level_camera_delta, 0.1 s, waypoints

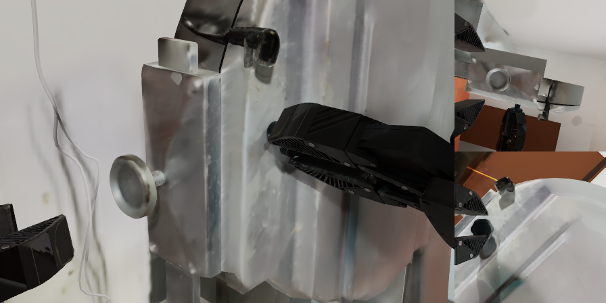R 53 142 396, -72 0 70, 51 69 51, 29. L -122 178 337, 68 0 73, 71 -21 -67, 65. Camera 695, 0 35 94, 100 0 0

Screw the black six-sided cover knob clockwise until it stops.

R497498494471499529487 L500500501500500500499
